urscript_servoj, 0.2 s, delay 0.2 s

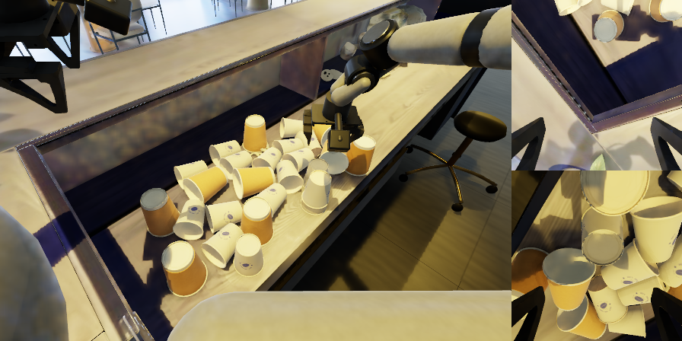R joints -83 21 -86 -54 -31 -51 -46, 562 -122 167, 11 -2 -99, 11 99 -1, 87. L joints -78 101 -46 -137 9 40 -86, 384 315 416, 19 10 -98, -96 -19 -21, 89. Torso joints 640. Base. Camera 62 60 574, 70 0 -71, 0 -100 0
servoj([-1.4550, 0.3587, -1.5009, -0.9341, -0.5427, -0.8948, -0.8048]) # right
rq_move(9) # right
servoj([-1.3601, 1.7597, -0.8092, -2.3912, 0.1573, 0.7022, -1.4995]) # left
rq_move(2) # left
set_torso([0.640])
set_base([0.000, 0.000, 0.0000])

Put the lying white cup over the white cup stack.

servoj([-1.4394, 0.3565, -1.4969, -0.9340, -0.4569, -0.8384, -0.8679]) # right
rq_move(60) # right
set_base([0.000, 0.000, -0.0001])
